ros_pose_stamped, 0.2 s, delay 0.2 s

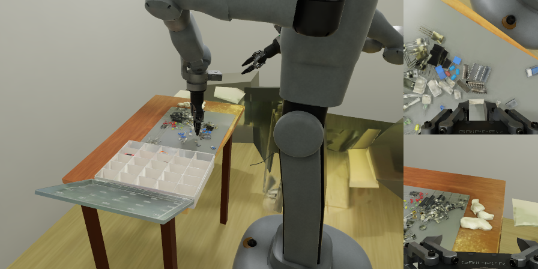R 301 -351 190, 78 20 -59, 26 -97 1, 102. L 379 -20 33, 0 0 -100, -56 83 0, 20. Camera -34 991 648, 31 -81 -50, -93 -36 0
right_pose: {position: {x: 0.3008, y: -0.3510, z: 0.1897}, orientation: {x: -0.884, y: -0.118, z: -0.448, w: 0.055}}
right_gripper: {position: 0.1018}
left_pose: {position: {x: 0.3790, y: -0.0199, z: 0.0332}, orientation: {x: -0.293, y: 0.956, z: 0.001, w: 0.002}}
left_gripper: {position: 0.0204}

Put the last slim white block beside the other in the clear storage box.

left_pose: {position: {x: 0.3785, y: -0.0201, z: 0.0749}, orientation: {x: -0.292, y: 0.956, z: 0.000, w: 0.002}}
left_gripper: {position: 0.0133}
